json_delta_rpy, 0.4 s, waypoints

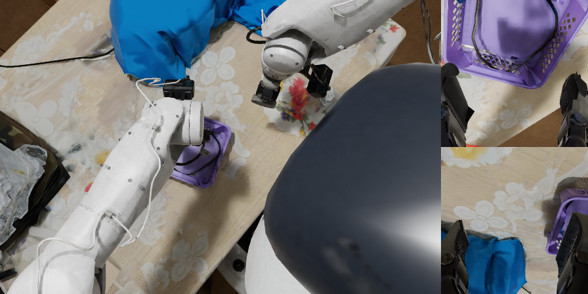R 290 -229 196, -1 0 -100, -39 92 0, 89. L 362 -7 171, 5 -7 -100, -77 -64 0, 90. Camera 204 54 962, 10 -12 -99, -76 -65 0

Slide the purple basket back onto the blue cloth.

{"right": {"position": {"x": 0.1, "y": -0.1, "z": -0.1}, "rotation": {"roll": 0.1, "pitch": 0.0, "yaw": 0.0}, "grip": 0.75}, "left": {"position": {"x": 1.4, "y": 13.2, "z": 22.3}, "rotation": {"roll": -0.7, "pitch": -0.5, "yaw": -0.2}}}
